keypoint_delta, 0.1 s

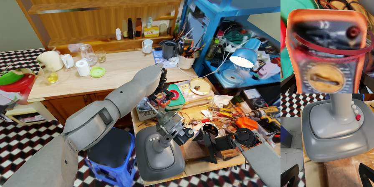R 278 690 210, -71 71 -1, -1 0 100, 89. L 111 682 537, 7 100 6, -73 9 -68, 82. Base. Camera 863, 0 78 63, 100 0 0

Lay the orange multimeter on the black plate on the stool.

R500500500500500496501500505 L501502499529497528470504473 B500500500
